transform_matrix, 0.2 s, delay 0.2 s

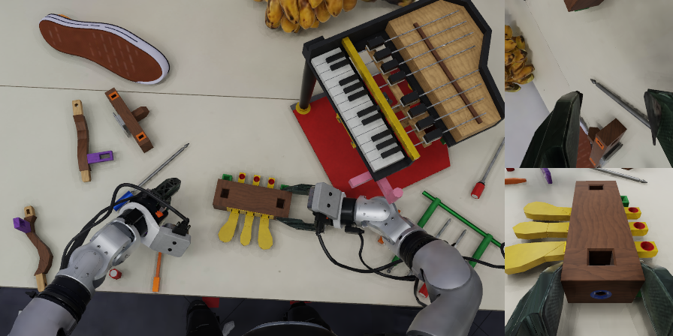R 309 -24 27, 19 93 -33, 98 -20 1, 50. L 331 179 58, 65 -44 -62, -43 47 -77, 44. Camera 87 38 933, 31 0 -95, -2 -100 0
right matrix: 0.057 0.980 0.190 0.309 0.323 -0.199 0.925 -0.024 0.945 0.009 -0.328 0.027; gripper: 0.050
left matrix: -0.631 -0.427 0.648 0.331 -0.767 0.469 -0.438 0.179 -0.116 -0.773 -0.623 0.058; gripper: 0.044

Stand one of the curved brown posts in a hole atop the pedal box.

right gripper: 0.006
left matrix: -0.410 -0.523 0.748 0.340 -0.908 0.154 -0.390 0.207 0.089 -0.839 -0.538 0.057
